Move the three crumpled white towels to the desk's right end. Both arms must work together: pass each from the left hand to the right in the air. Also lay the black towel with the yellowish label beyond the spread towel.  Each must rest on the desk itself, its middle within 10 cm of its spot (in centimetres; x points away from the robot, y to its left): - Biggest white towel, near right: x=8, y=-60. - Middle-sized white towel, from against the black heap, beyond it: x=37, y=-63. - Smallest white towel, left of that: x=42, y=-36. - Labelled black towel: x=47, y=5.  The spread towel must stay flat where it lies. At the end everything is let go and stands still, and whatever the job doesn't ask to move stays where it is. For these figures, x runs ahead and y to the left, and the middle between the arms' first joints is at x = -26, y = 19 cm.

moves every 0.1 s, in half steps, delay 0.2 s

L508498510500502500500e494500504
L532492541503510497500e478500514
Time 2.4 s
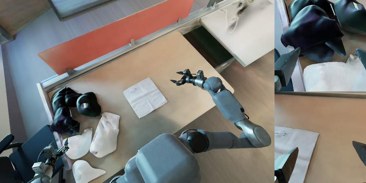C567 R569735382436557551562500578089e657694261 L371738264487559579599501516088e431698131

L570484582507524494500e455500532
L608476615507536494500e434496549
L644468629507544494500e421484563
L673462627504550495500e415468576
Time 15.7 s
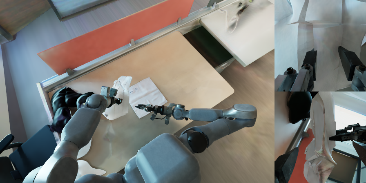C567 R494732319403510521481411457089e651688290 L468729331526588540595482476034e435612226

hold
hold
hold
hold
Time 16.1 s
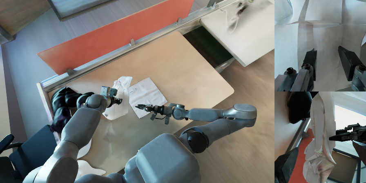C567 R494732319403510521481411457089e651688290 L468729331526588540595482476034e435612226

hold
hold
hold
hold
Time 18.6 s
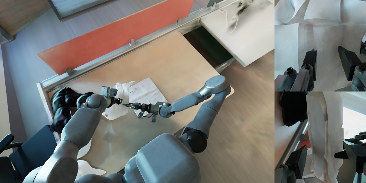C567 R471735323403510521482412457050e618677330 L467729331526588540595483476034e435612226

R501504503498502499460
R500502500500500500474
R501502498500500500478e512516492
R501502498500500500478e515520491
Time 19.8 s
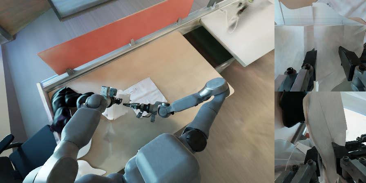C567 R471735323403510521481411458023e620681329 L467729331526588540595483476034e435612226

hold
hold
hold
hold
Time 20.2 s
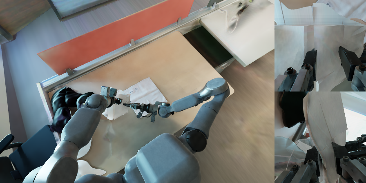C567 R471736323403510521481411458022e620681329 L467729331526588540595483476034e435612226

hold
R500498500 L501498498500500500522
L501496498500500500522
R500496500 L492474488500504500523
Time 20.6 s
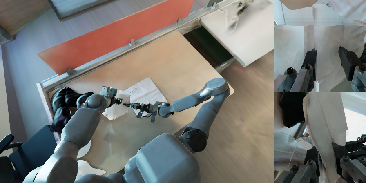C567 R471736323403511521481411458022e620681329 L468729331526588540595483476035e435612225

R500494500 L486454478500508500510
R519486515497506501490e537512471 L467454461503510503507
R540480533495512502490e563512449 L457466445502514505500e512480435
R570468558490522502490 L446494412500516504506e510482424
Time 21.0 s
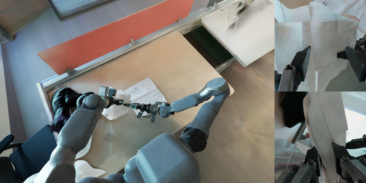C567 R472735324403511522480411459022e625682325 L466722326528588539594483470058e434611218

R589462571487526501490 L432514392501518507500
R608456577487530501490 L431528376499518506506
R618456580487532501490 L434528378500520504500e491508404
R628464576486534502490 L434526378500520504506e503508407
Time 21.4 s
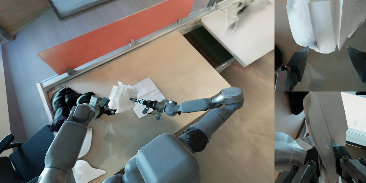C567 R488731336408515535473408471022e641684305 L454723306530589535589488456064e433610201

R633470571486536502490 L429526376499518506500
R638482563484538502490 L432524379500518504506
R639486556484536502490 L434524380501518503500
R643494554485534500490 L433524382503518503505
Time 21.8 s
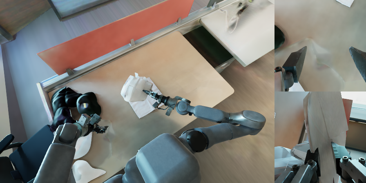C567 R514727349418521554468406489022e655687272 L441728281532590530580491441071e431615182

R645494553486534498490 L433524382503518503500
R647496553486534498490 L433524382502518505506
R647496553486534498490 L430524383502518505500
R646498555486534498490 L430524383502518505506
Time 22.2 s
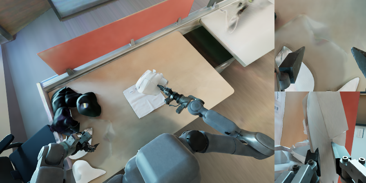C567 R541727359432530567468406509022e656687245 L428734256533591525570494429076e433620165

R645498553486534498490 L428524382502516505500
R647498553486534498490 L428524384502516505505
R646498551486534498490 L429524386502516505500
R646496551486534498490 L439520402500514504505
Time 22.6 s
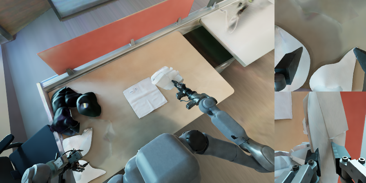C567 R570728369449539577471408528021e654685233 L415739231533592521557498418082e437624155

R648496552486532498490 L448516417501510503500
R647496553486532498490 L460512442501506503500
R647498553484534497490 L470508460501504503500
R643504552484534497490 L486504483
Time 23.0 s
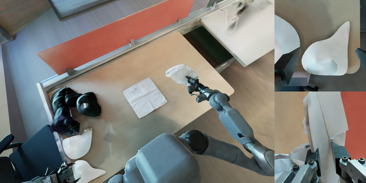C567 R594728377465548581477412542021e653683231 L406742216534593518549499413087e439626151

R642510551483536499490e510504540 L492502494e498516484
R624534547485532500490e511512544 L496500500e498516484
R602550546489524500490 L495500502
R571582532494512499490 L496500500
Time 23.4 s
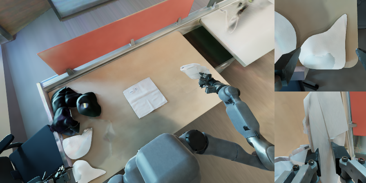C567 R625732388488559580490420558021e655682238 L404742212533593517547499412087e439628149

R552596526 L496502500
R528612515
R516614514
R507610510
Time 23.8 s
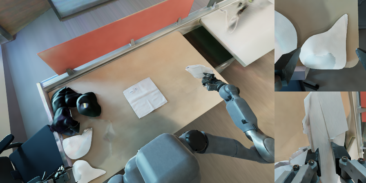C567 R636746393492561579492421561021e656683244 L403742212533593518548500412087e439629148

R506606507
R505584502
R505564498
R504542502
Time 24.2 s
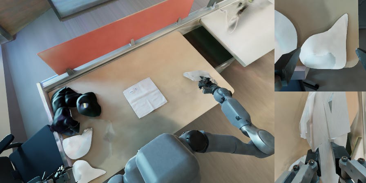C567 R638768395492561579492421561021e657686251 L403743212533593518548500412087e439629148

R502536501 Le500508491
R500522500 Le500508491
R501512498
hold
